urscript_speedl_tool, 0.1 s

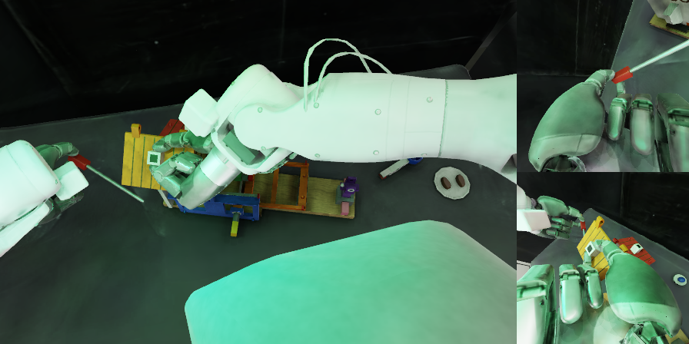R -156 539 271, -88 27 38, 22 -50 84, 18, tips -44 -81 196, -43 -108 197, -25 -78 97, -5 -81 92, 14 -86 82. L -325 610 308, 33 54 77, -40 82 -41, 13, tips -43 83 192, -43 105 193, -27 76 99, -5 78 94, 13 84 84. Camera 799, 0 91 42, 100 0 0

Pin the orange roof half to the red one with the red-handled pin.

speedl(in_tool([0.000, 0.000, 0.000, 0.00, 0.00, 0.00]), a=5) # right
rq_move(250) # right
set_thumb([0.000, 0.000, 0.000]) # right
set_index([0.000, 0.000, 0.000]) # right
set_middle([0.000, 0.000, 0.000]) # right
set_ring([0.000, 0.000, 0.000]) # right
set_little([0.000, 0.000, 0.000]) # right
speedl(in_tool([-0.036, -0.013, 0.018, 0.02, -0.21, -0.35]), a=5) # left
rq_move(255) # left
set_thumb([0.000, 0.000, 0.000]) # left
set_index([0.000, 0.000, 0.000]) # left
set_middle([0.000, 0.000, 0.000]) # left
set_ring([0.000, 0.000, 0.000]) # left
set_little([0.000, 0.000, 0.000]) # left
